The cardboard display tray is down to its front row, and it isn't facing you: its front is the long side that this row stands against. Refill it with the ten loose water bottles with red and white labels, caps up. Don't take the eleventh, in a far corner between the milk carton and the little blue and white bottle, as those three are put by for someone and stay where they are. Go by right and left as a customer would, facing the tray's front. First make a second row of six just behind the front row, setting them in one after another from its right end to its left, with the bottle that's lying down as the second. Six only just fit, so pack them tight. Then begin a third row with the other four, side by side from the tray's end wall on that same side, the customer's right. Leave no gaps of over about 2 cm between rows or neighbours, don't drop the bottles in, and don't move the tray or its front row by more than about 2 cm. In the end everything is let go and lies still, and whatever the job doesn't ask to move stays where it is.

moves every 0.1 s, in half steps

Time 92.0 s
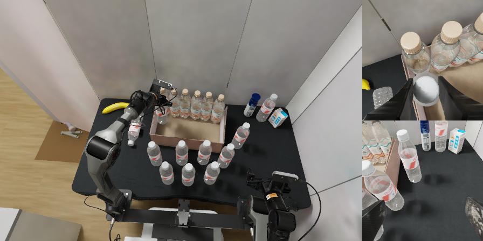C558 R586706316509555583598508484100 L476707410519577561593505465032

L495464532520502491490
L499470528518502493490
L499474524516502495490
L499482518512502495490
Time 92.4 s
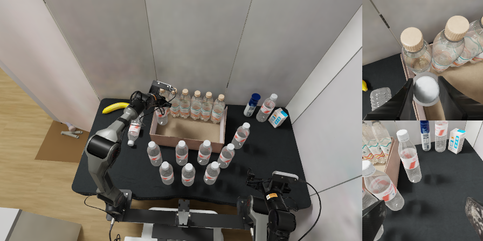C558 R586706316509555583598508484100 L476710410520577560593504464032

L499490514506500496490
L496502510500500496490
L496512506494500496490
L496510506494500496514
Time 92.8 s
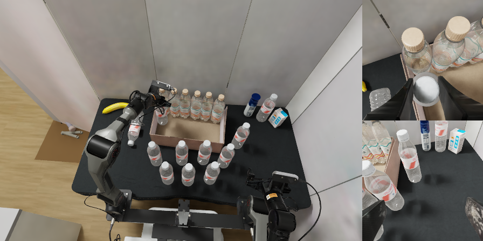C558 R586706316509555583598508484100 L476710411521577560593503464032

L498510506496500498514
L498510506496500498512
L500504506
L502500504
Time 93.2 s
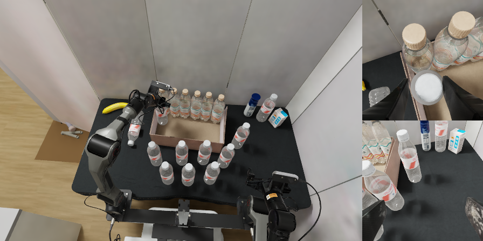C558 R586706316509555583598508484100 L475712411521579558593502464044

L502498506
L502498506
L502498506
L504498506
L504496506
L504498506
L504498506
L504498506
L504498506
L504498504
L504496504
L502496504
L502498504
L502498504
L502498504
L502498504
L500480498
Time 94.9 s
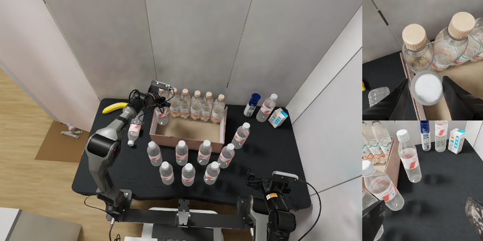C558 R586706316509555583598508484100 L475712411521579558593502464044

L498462494
L485456477502496500500
L472454461502494498500
L452494444502490500518
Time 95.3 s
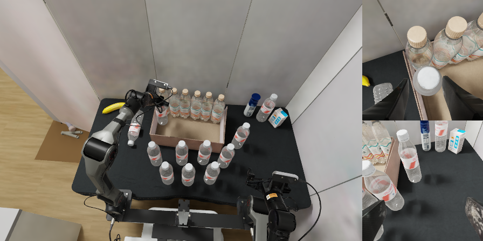C558 R586706316509555583598508484100 L473706407521578558594501465048

L435536431500486500518
L423568423502484500509
L420576421504482500500
L418576421508482498500
